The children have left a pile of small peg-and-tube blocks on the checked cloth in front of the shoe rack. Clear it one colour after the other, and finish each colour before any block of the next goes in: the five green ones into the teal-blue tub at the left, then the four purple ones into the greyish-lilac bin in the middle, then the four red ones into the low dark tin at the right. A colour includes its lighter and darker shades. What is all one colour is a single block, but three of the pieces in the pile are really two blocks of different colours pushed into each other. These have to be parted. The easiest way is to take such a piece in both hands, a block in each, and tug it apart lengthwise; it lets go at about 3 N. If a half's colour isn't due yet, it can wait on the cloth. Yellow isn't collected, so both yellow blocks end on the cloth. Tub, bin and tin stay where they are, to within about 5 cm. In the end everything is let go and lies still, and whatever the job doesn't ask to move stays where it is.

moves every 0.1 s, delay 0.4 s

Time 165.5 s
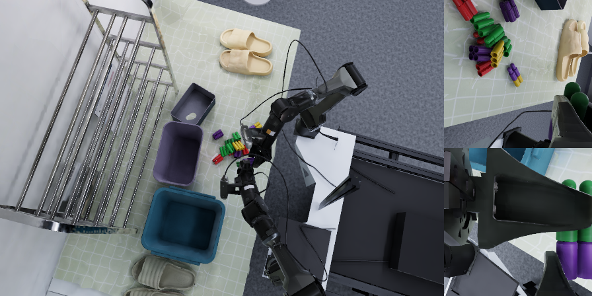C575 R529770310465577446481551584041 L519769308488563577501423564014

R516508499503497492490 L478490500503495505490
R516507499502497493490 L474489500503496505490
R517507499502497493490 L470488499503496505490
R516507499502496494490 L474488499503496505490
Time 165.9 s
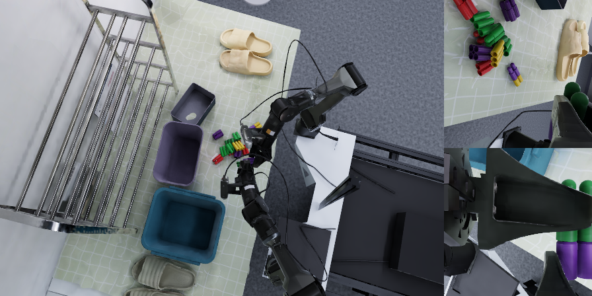C575 R529770310466577446482551584041 L520769309489563576501423564014

R513505499502497495490 L483489500503497503490
R507502499 L491493499
R505501499 L494496499
R505501500 L495496499
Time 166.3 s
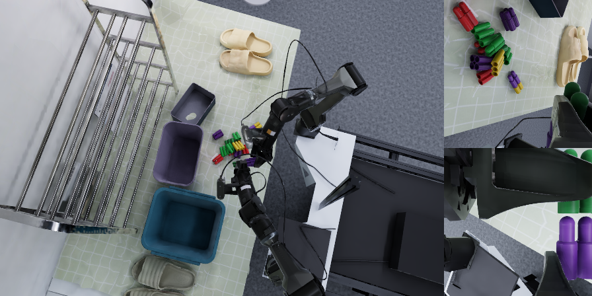C575 R531771310470579446483551584041 L515768308485563577502423563014

R503501500 L495496499
R502500500 L496497499
L497498499
hold
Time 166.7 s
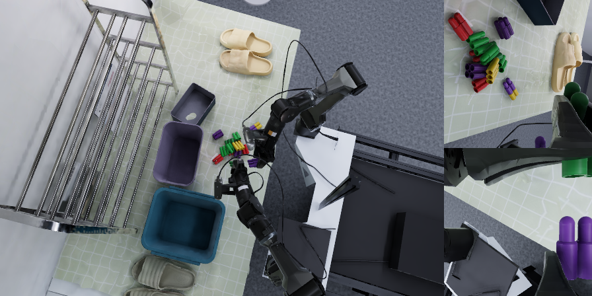C575 R533772309474580447483550585041 L513767309484561578502422562014

hold
hold
hold
R496502508501502501490 L495503495498498498490
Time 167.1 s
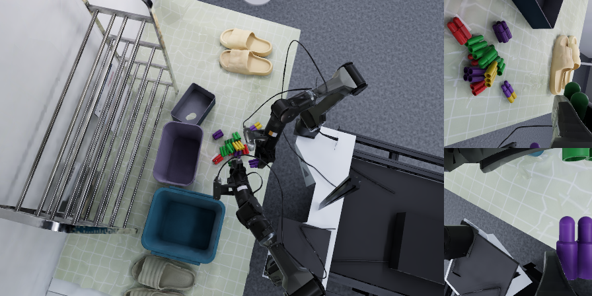C575 R534772309475581447483550585041 L512766308482560578502421562014

R492504515502505500490 L488505489496495497490
R483510536505511500490 L474513474491489493490
R477516555507516500490 L464520462486483490490
R477521573510521499490 L456527447482477487490
R481524582511523498490 L453531438479473485490
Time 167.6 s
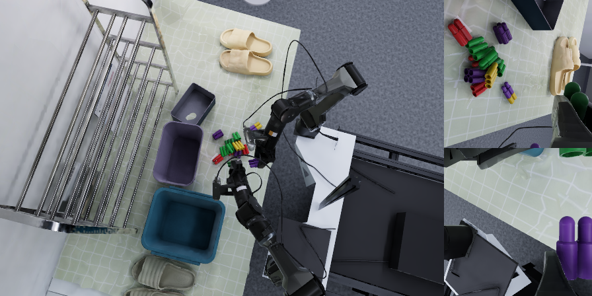C575 R534772310474581447484550585041 L511766308482561577501422562014

R491524587511525497490 L453534433478470484490
R498525589511525496490 L455535432478468484490
R510524588511525494490 L459542437479467483490
R518524587510525493490 L462547442479467482490
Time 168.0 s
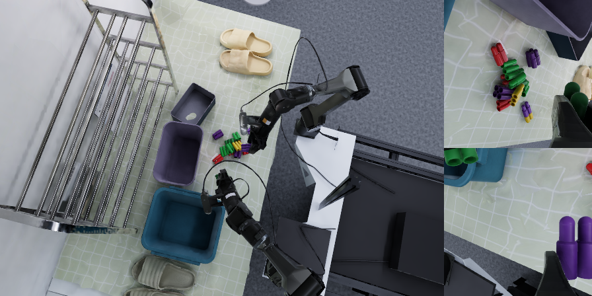C575 R527776327465584459501544590041 L498771295475573563481432571014

R527523578509524493490 L468560456480470481490
R532521570508523492490 L474569467481474480490
R529517550505517494490 L483573480484480481490
R523513535503512495490 L491571487486484483490
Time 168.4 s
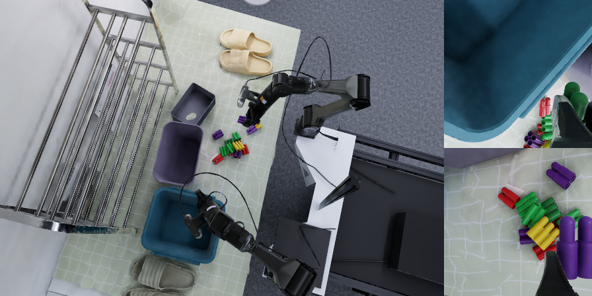C575 R527784360460590483533531589041 L482785272474592531441460570014

R514508518502506497490 L497559493489489487490
R508505508501503498490 L500547495492492490490
R505504503 L501531497495495494490
R504504502 L500519499497497497490
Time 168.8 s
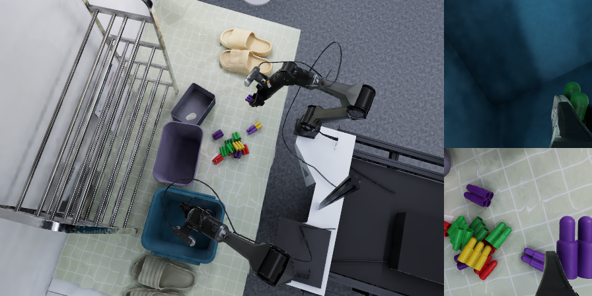C575 R534788378463593498552523582041 L475806265488599510421485560014

R503504501 L499509500498498499490
R503504501 L499503500
R503503501
R502502501
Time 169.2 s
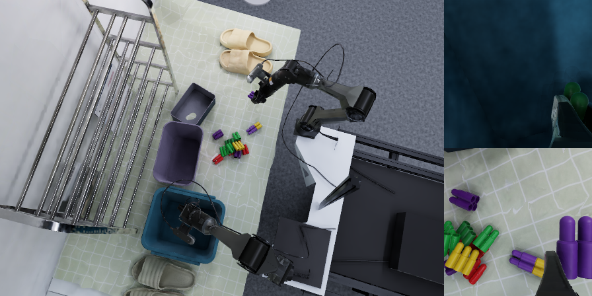C575 R536789380464593500555522581041 L475821263500600501416500554014

hold
hold
hold
hold
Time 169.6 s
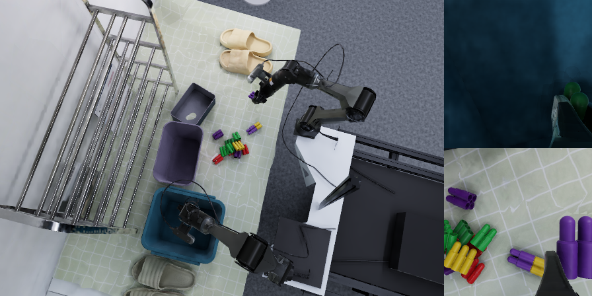C575 R537790381465594500556521580041 L475822264501600500416501553014

hold
hold
hold
L501500501500501500516
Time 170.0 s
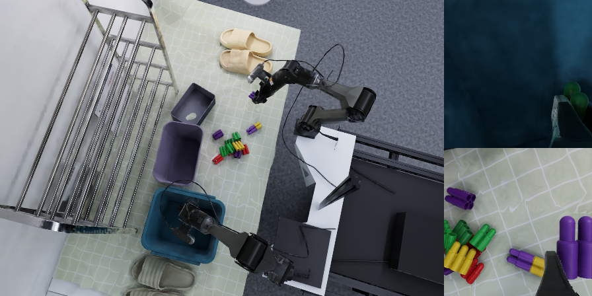C575 R537790381465594500556521580041 L475822263500600499415501553014

L500499502501501500516
L500499502501501500513
hold
L500492501
L499486501
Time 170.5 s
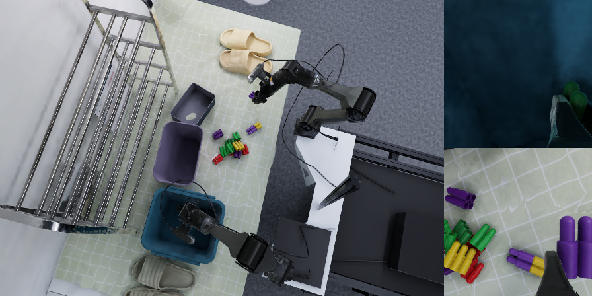C575 R537790381465594500556521580041 L475822263500600499415501552022

L498466502502506504500
L497448502503511507500
L499432506505522513500
L502424510505531517500
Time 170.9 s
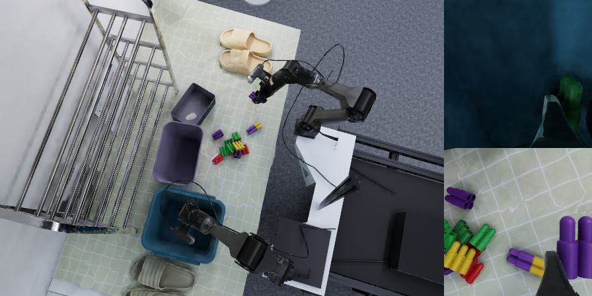C575 R537790381465594500556521580041 L474822263500600499415500552028

L509430522503541518500
L515438531501547518500
L523455543499552516500
L528467550498554515500
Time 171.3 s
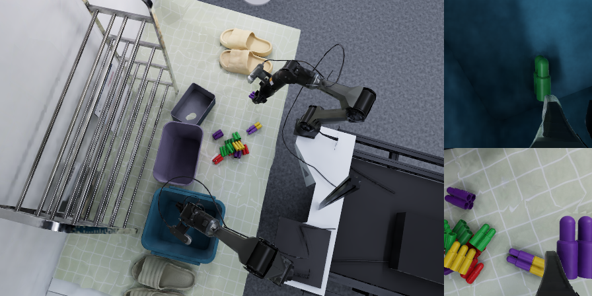C575 R537790381465594500556521580041 L473806265490599505423489563028

L533481556496554513500
L534490561496554512500
L536499564496553512500
L537507565496553512500
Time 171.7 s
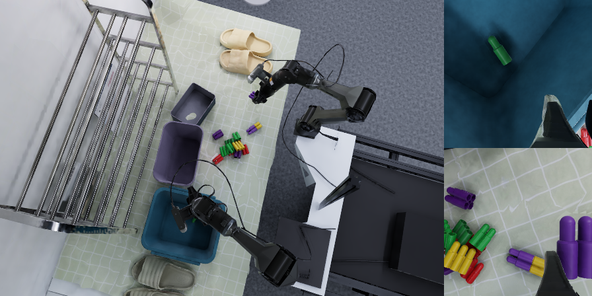C575 R537790381465594500556521580041 L478788276478596516467477592028

L540514566496552512500
L541518566497551512500
L542521565498550513500
L542523564499550513500
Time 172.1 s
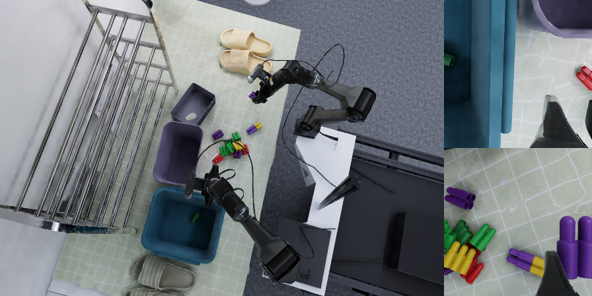C575 R537790381465594500556521580041 L490785296479595525528481594028

L542525563500549515500
L542526563501549516500
L539525559502546516500
L535524554503544517500
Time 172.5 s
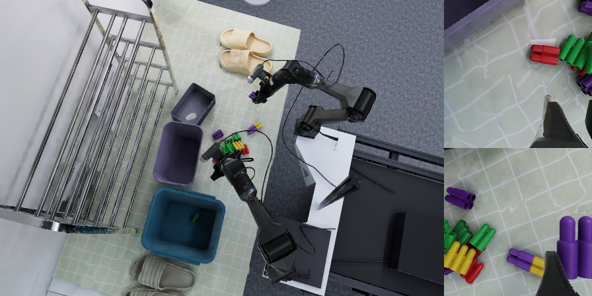C575 R537790381465594500556521580041 L504793316485594531577491564028

L525517540503534514500
L517510529504525511500
L508502517503513506500
L502498510503506503500
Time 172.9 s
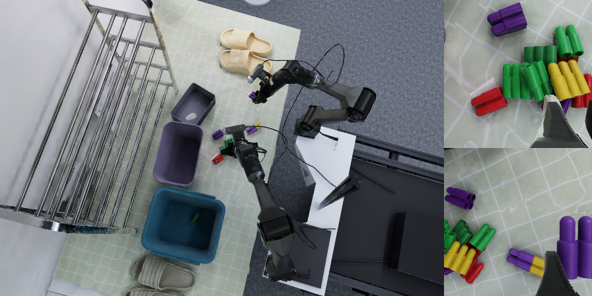C575 R537790381465594500556521580041 L518803335490592537599505515028

L501496506502502501500
L500496504
L500496504
L500497503
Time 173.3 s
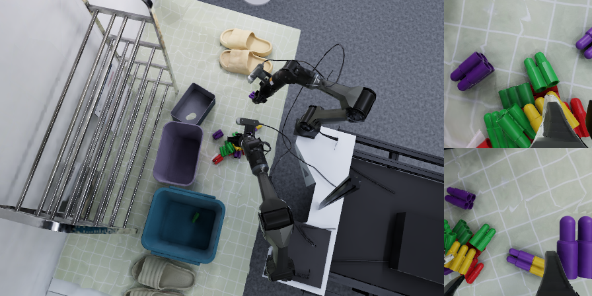C575 R537790381465594500556521580041 L523808343491591541598515489028

L500498503
L501499502
hold
hold
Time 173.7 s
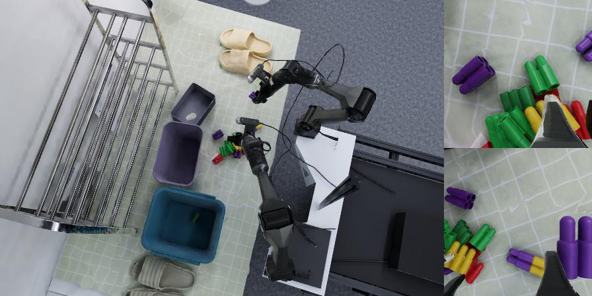C575 R537790381465594500556521580041 L523808344491590542598515488028

hold
hold
R495506501502496499490 L503496494501500500517
R491512502504491498490 L506492489502499501517
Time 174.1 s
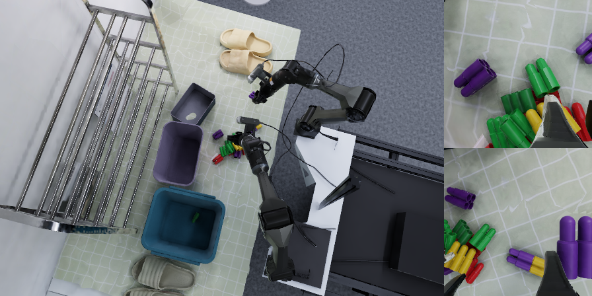C575 R537790381465594500556521580041 L523807344491590542598516488028

R480528503510480496490 L514484472504498502509
R472542502514470494490 L520477459507498503500
R467553497518461494490 L525476444509498503500
R465558493520456494490 L527478436511498502500
R469555487519457495490 L526486434511498501500
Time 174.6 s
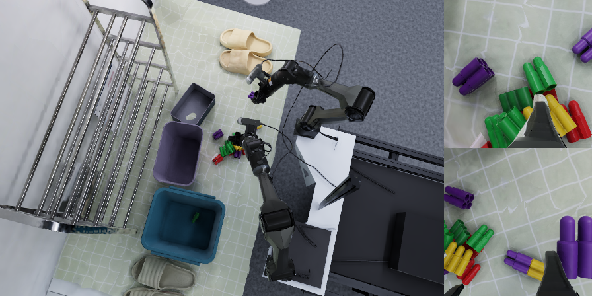C575 R536792381465594501552518584041 L525806342491589544598516488044

R473551484517459496490 L525492436511499500500
R480540484513466497490 L518498450508500499500
R485532485510472498490 L513501464506500499500
R490521489506481499490 L507501480503500499500
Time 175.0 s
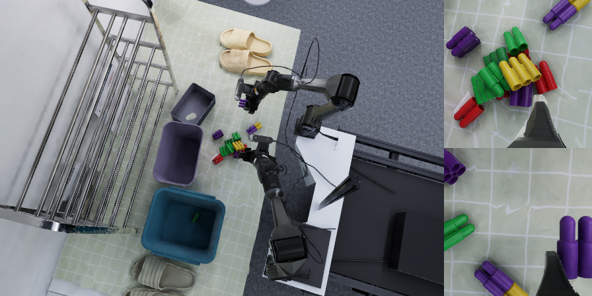C575 R526809380471596504514499599041 L534798325488584552597520490044

R494514492504487499490 L503501490
R497509495502493499490 L500501495
R499506496501497499490 L500501496
R500504497 L500502496
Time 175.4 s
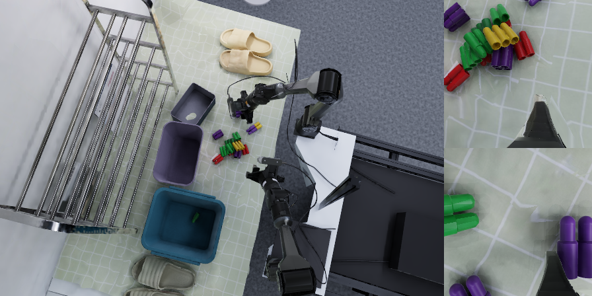C575 R521821376472596507477486596041 L540797310488579560598521492044

R500503497 L499502496
R500503497 L499502497
R500503497 L499501498
R500503498
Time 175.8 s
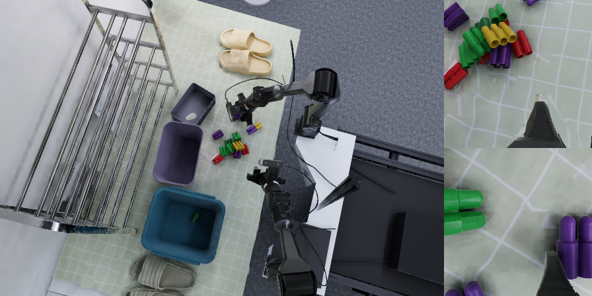C575 R519823375472596508470484594041 L540796309488579560598521492044

R500502499
hold
hold
hold
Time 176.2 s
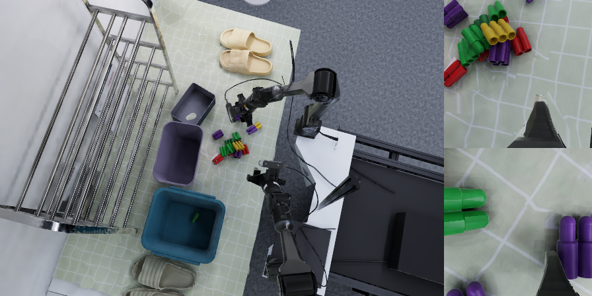C575 R519824374472596508469483594041 L541797308488579560598521492044

R500500500500500500517
R500499500500500500517
R500499500500500500515
hold
R501492499
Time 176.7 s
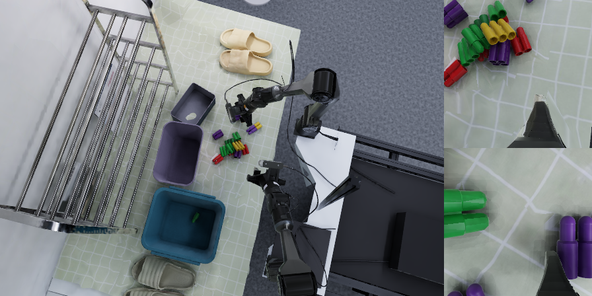C575 R519824374472596508469483594041 L541797308488579560598521492044

R502486499499501500500
R504477492494510501500
R504469486489518502500
R503467475481533503500
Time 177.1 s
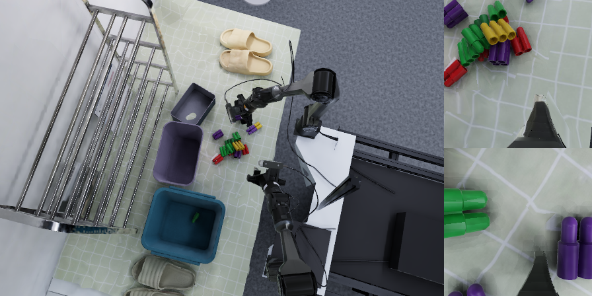C575 R519824374472596508469484594056 L541797308488579560598521492044

R503469467474543502500
R504472460469549500500
R504473457467551499500
R505472455465551496500
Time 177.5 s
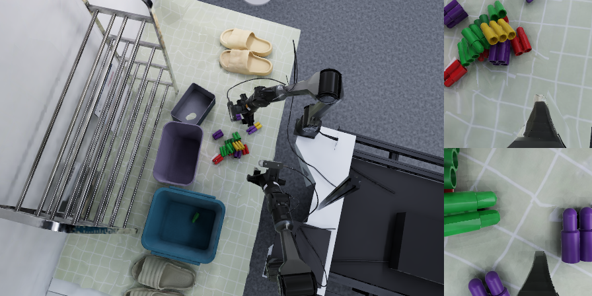C575 R522819371474596505480490597056 L541797308488579560598521492044

R505470455464551494500
R506470456465548492500
R506469458467544491500
R505474467474533492500
